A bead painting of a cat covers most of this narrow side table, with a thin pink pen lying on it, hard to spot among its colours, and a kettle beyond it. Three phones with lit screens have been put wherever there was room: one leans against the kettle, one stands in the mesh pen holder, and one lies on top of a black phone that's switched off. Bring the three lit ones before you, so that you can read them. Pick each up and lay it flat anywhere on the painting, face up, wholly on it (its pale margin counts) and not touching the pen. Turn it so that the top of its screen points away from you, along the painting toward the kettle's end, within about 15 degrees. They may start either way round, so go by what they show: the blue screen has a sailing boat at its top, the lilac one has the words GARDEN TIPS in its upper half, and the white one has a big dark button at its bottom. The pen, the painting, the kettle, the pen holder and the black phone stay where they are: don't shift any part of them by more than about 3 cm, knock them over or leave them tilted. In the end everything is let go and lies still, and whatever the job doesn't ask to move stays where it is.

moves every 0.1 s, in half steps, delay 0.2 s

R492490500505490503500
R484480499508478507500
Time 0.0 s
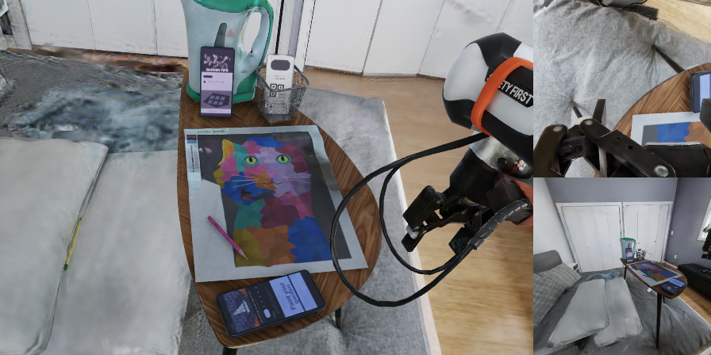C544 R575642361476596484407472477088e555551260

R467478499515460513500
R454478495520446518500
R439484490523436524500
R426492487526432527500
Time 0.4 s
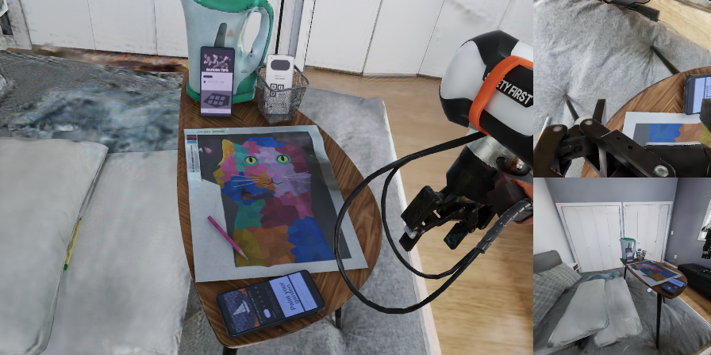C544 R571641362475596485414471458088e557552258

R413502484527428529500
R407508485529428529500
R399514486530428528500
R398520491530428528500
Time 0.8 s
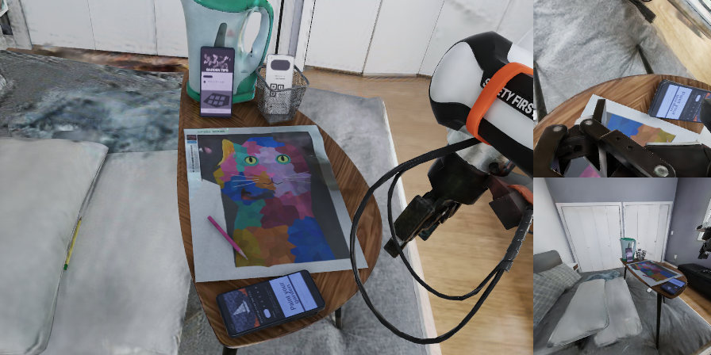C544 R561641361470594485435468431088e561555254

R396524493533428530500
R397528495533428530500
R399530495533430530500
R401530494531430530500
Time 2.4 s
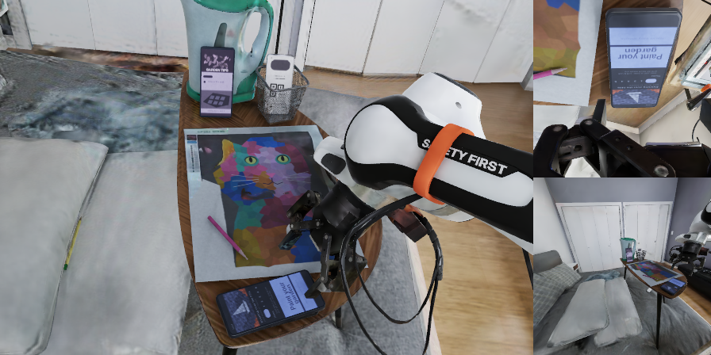C544 R525655356456587479539497408088e583560259

R495500505
R495500503
R495500503
hold
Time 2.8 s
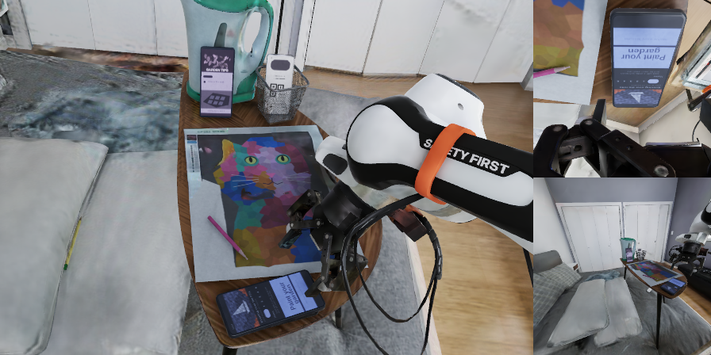C544 R525655357454587480539499408088e583560259

hold
hold
hold
hold
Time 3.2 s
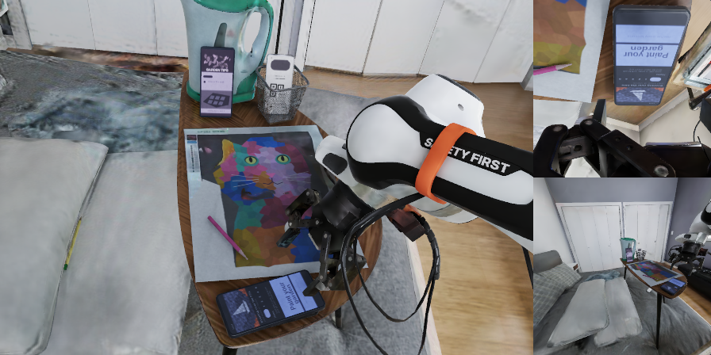C544 R524655357454586480539500408088e583560260

R498526498500502500500
R493552497
R484574491
R475586487500502500500
R473576487
R473562487
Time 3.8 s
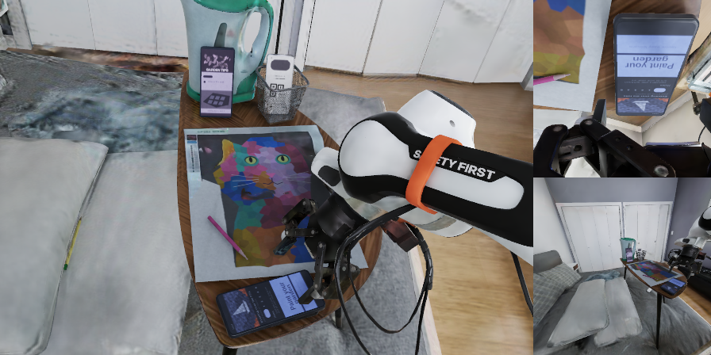C544 R522665357453586481538500407088e582559263

R480546490
R482536492
R482526494
R482522492
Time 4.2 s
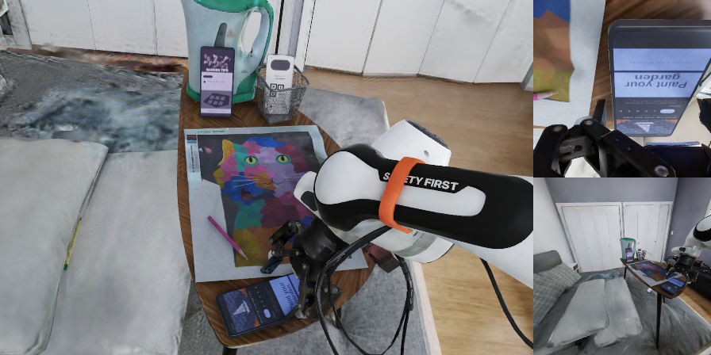C544 R518672355453586481538500407088e582557268

R487514495500500500476
R491508496500500500476
R496502499500500500479
R498500498500500500488
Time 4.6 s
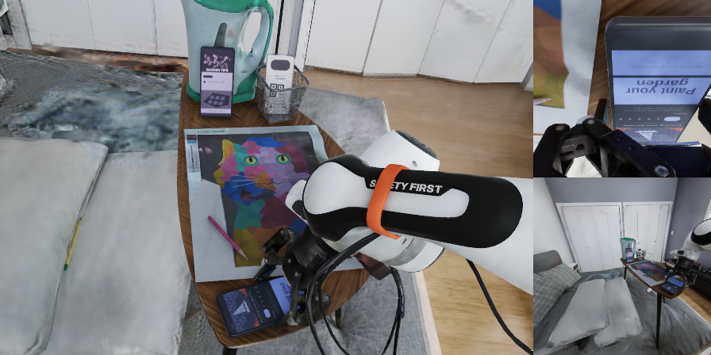C544 R517675354453586481537500407077e581556269

R498500498500500500488
R498500498500500500488
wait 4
R498488498
R498476498
R498464500
R499452504
R501440506
R504430507
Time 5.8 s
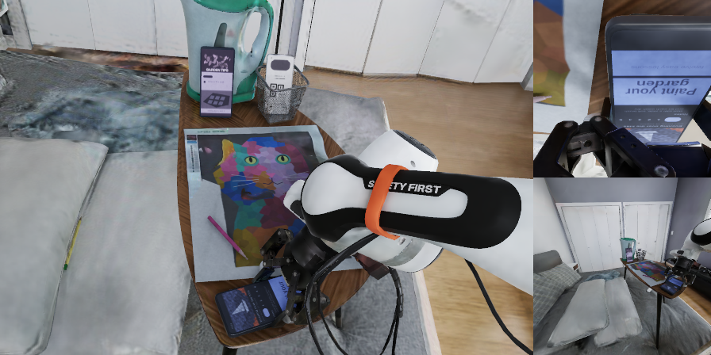C544 R516673355453587482538501408077e582557268

R508440507
R509454502
R512468498
R513476495
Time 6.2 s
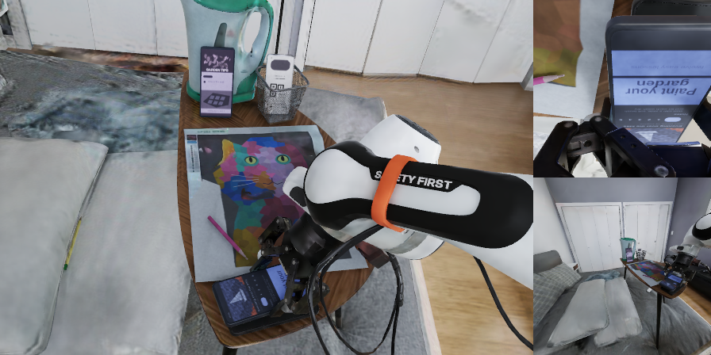C544 R515667356452586482538502408077e583558267

R513478495
R513478495
R512482498
R508488498
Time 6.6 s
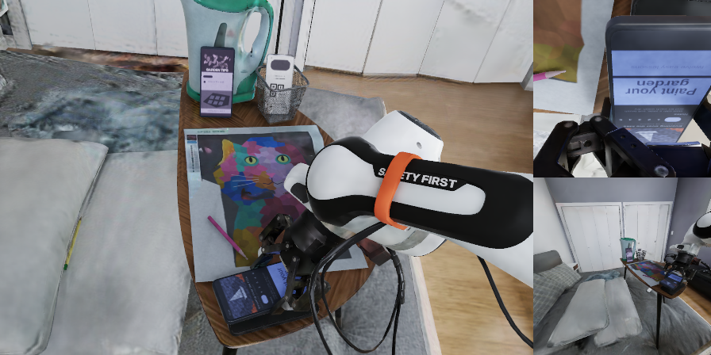C544 R515666356453586481538501407077e583558266

R506494499
hold
R502504500
R502504500
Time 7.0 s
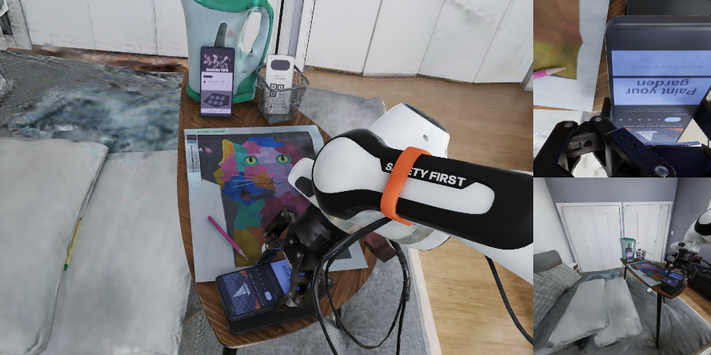C544 R516664356453586481537500407077e583559264

R502504500
hold
hold
hold
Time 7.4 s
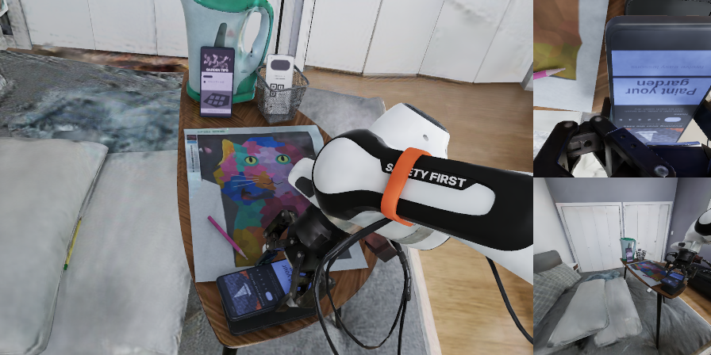C544 R516664356453586481537500407077e583559264

R500488510500506500490
R502474520500512500490
R504468540500528500490
R508464556500540502490
R511468580501556504490
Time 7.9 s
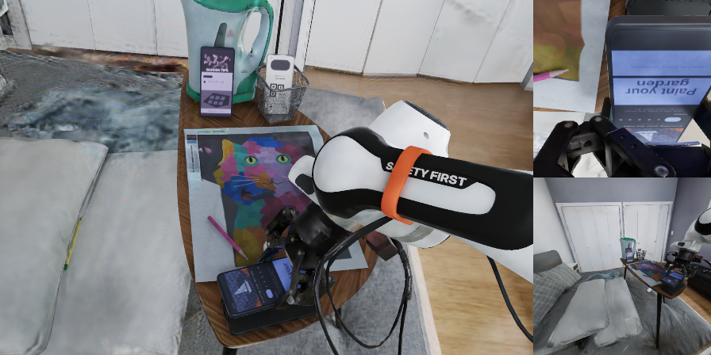C544 R517663358454587483533499405077e582559263

R511472602503568504490
R514482626503574504490
R517492641502576502490
R523504657500576500490
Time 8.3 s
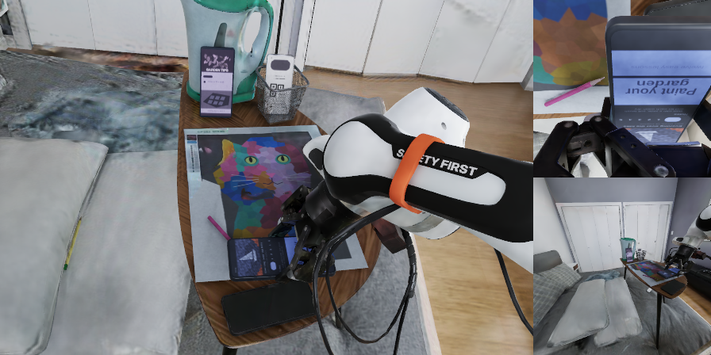C544 R519657370450587498503500400077e580557264

R527514668498578498490
R530522680498578498490
R529528686497578496490
R529536688497576496490
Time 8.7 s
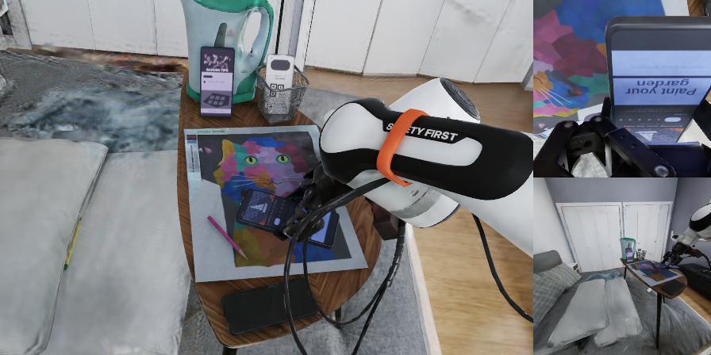C544 R523656391451585518464499407077e573553273

R534542689499576494490
R537546684499578494490
R539548678498578492490
R538546660498574492490
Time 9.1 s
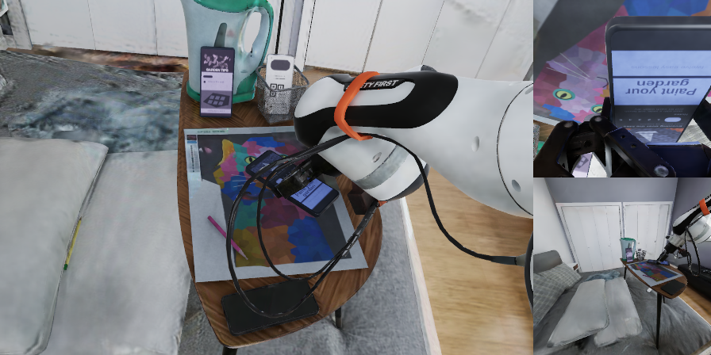C544 R526659415460585533432497427077e561549291

R537546646500570492490
R534542624502564491490
R533538608502560491490
R529534588505554493490
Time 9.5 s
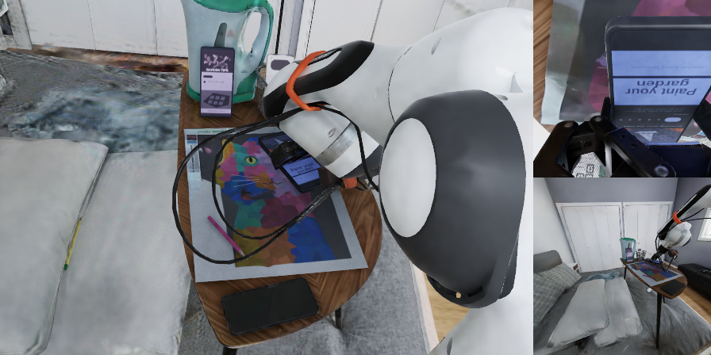C544 R530665434474587542411496455077e546550307

R527532578505550493490
R523536561507538494490
R522542548507528494490
R522540536507518494490
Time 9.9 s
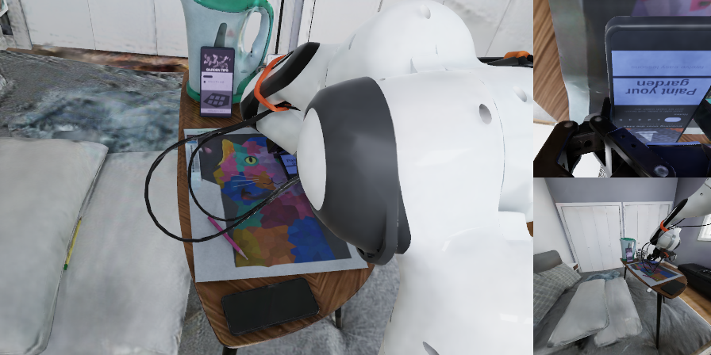C544 R531670443486588546403496477077e536553317

R522536528507512492490
R523522524507506492490
R523510520507504492490
R522500518507502494490
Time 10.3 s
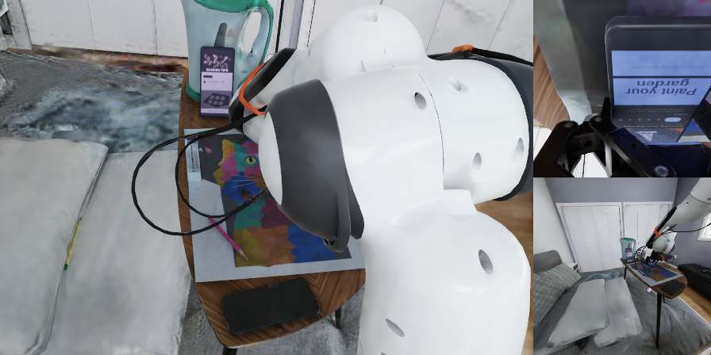C544 R531676446489588546401496484077e531556322

R521498514507502494490
R521498514507500494490
R521498512507500494490
R517500511505500495490
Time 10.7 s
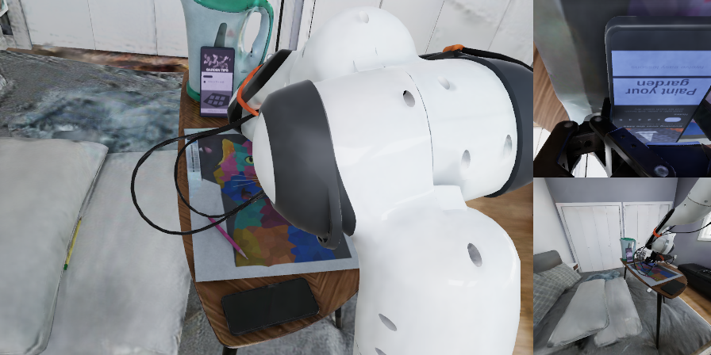C544 R532676447490588547401497485077e530557323

R512500508
R505500505
hold
hold
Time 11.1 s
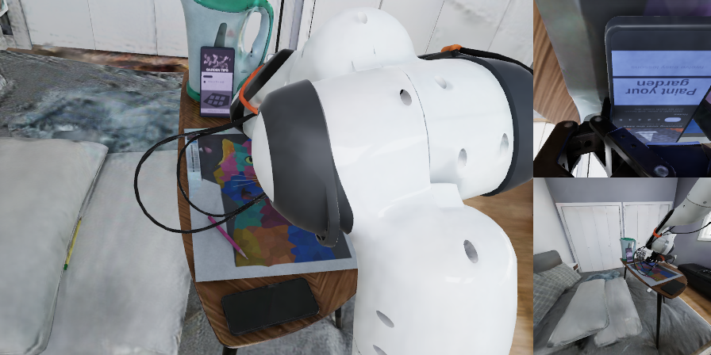C544 R534676448492587549401499485077e530557323

hold
hold
hold
R500500498500500500514
R500498498500500500512
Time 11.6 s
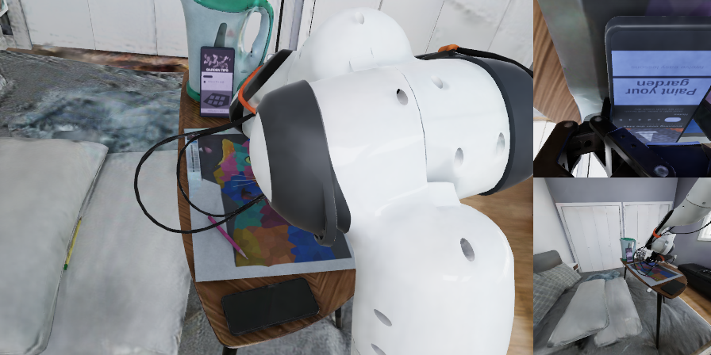C544 R534676448492587549401499485077e530558324

R500490498500500500512
R499482496
R499462494
R498444490
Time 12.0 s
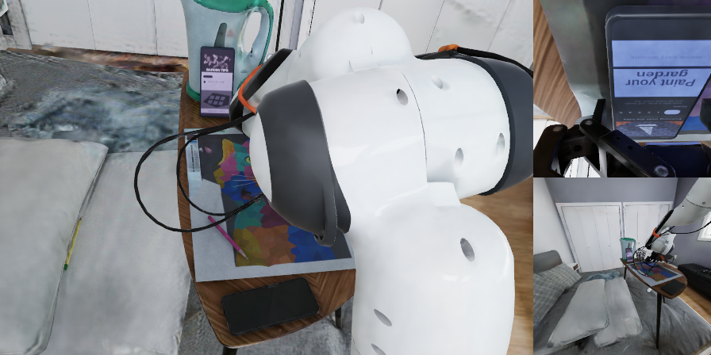C544 R534675449492586550401500484088e530557323

R486422491
R473412489495502505500
R450406494493502508500
R429404503491502508500
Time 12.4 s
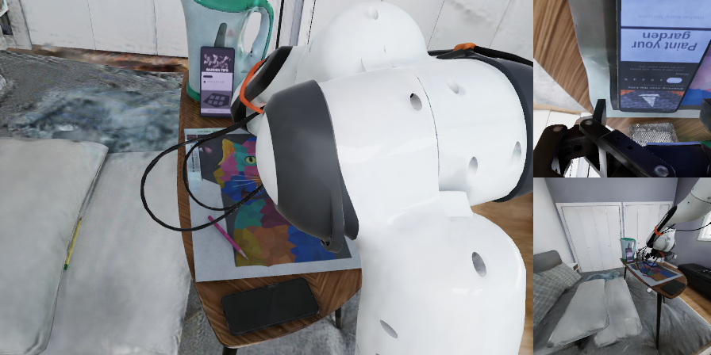C544 R533662453494585553401503484088e533555319

R403408523493504508500
R385414538497506505500
R374432553500508502500
R370450564500510500500
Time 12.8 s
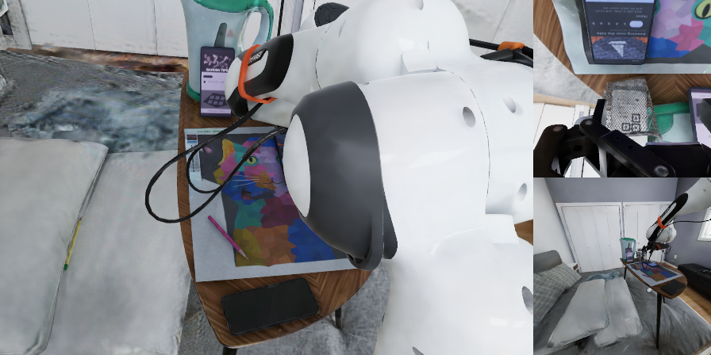C544 R520647457490584554401499483088e534553315

R381476568501512496500
R390494570501514494500
R415516563501514494500
R436530554501512494500
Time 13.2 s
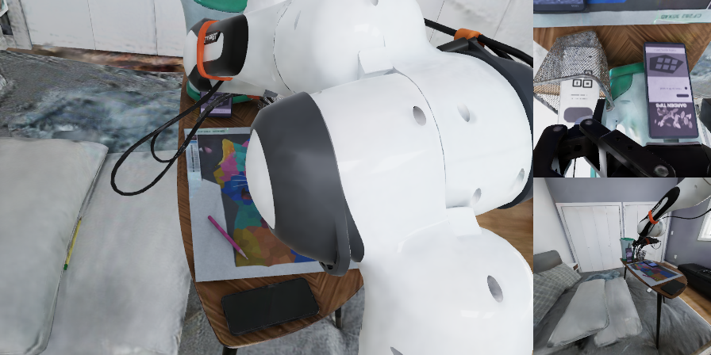C544 R500637466489581558401498484088e526556317

R467530538497510496500
R490524522495510497500
R505516513496508499500
R509510504494508499500
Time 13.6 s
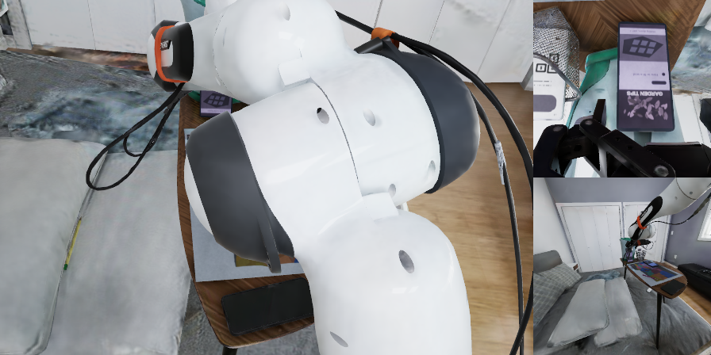C544 R490639472492579560401500487088e517561322

R508510500494506501500
R508510498494506501500
R505512497494504499500
R504510497
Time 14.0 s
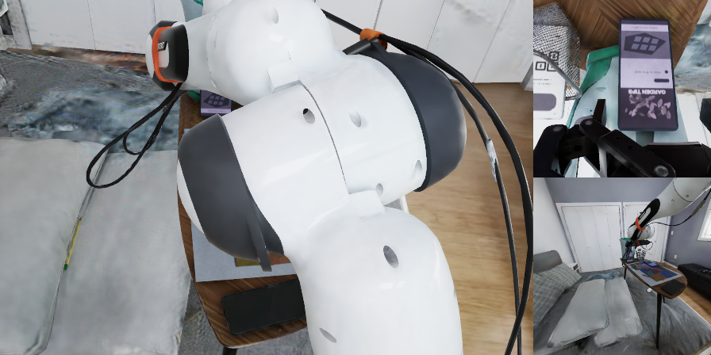C544 R491639473493580560401500489088e516562323

R500506498
hold
hold
hold
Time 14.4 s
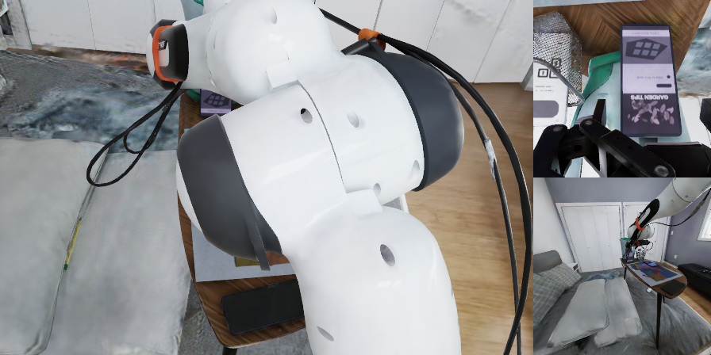C544 R491640473494581558401500490088e516562323

hold
hold
R495514513
R488530529
R482546543500502500500
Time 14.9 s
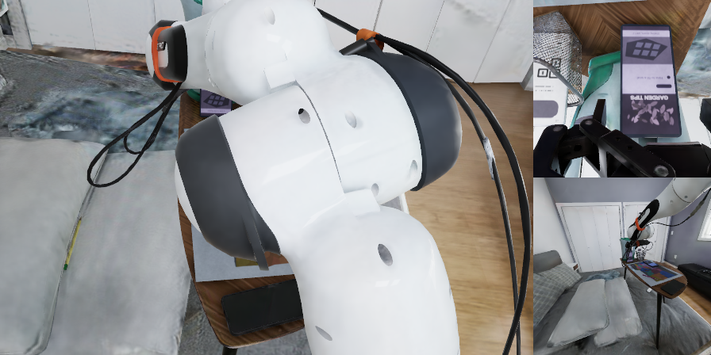C544 R491641473494581558401500490088e515563324

R482558551
R484556550
R487548546
R490536539
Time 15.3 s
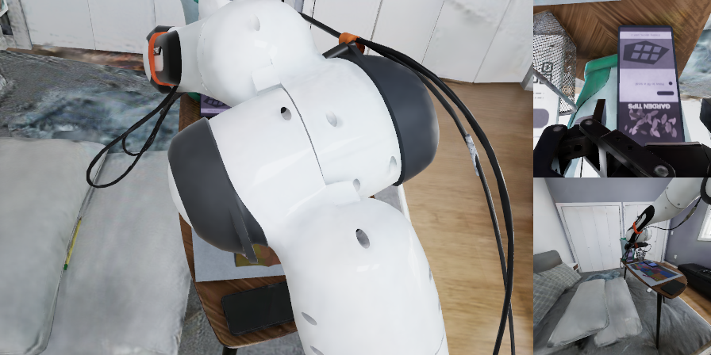C544 R490648477495582557400501491088e513567329

R491524535
R492516528
R491514524
R492512522
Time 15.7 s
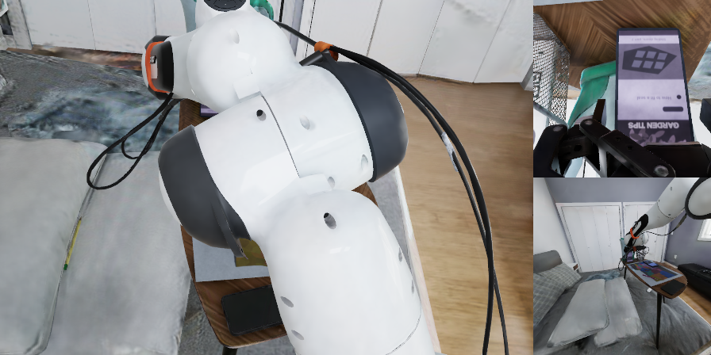C544 R489654482496582557400501492088e510572333

R492510520504496501500
R493504516504496501474
R492500512504496501474
R492496510505496503477
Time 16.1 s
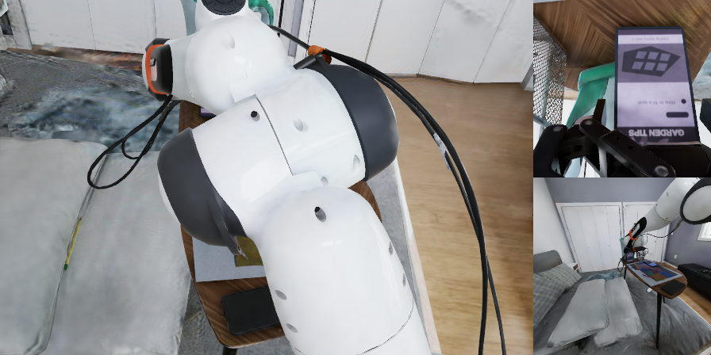C544 R489656484497582557400501493086e510574335

R493496508505496503487
R495496507505496503488
R495496507504496501488
R495496507504496501488
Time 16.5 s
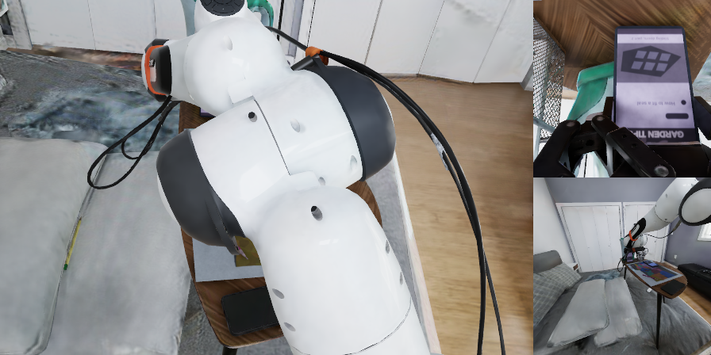C544 R489656484496582557400501492075e510575336

R495496505
R495496505
R497496505
R498496502
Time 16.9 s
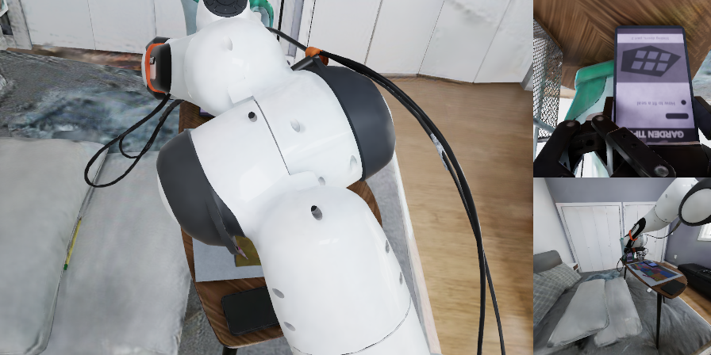C544 R488656485495581558400500491075e509575336

R500488490
R502478479
R504470460
R507464443
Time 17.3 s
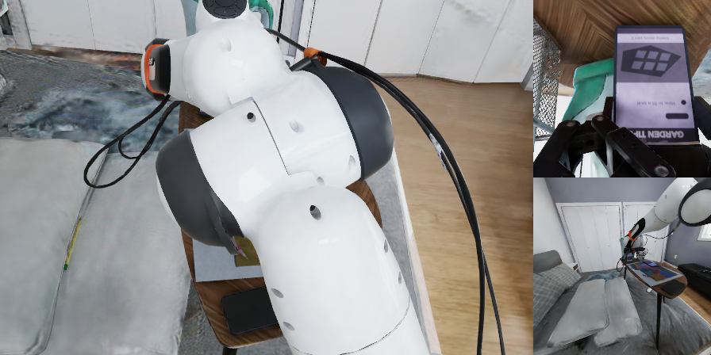C544 R488656485495581559400500491075e509575335

R512460422
R516460411
R518464410
R518474419495504503490
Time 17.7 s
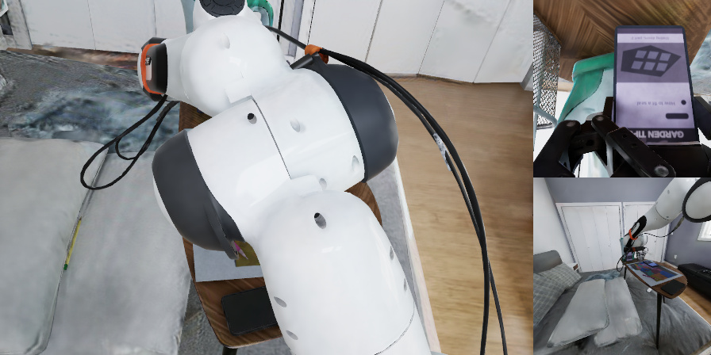C544 R487651480495580560401501489075e510571331

R519480425495504503490
R519486433495504503490
R518488441494504501490
R515490446496504501490
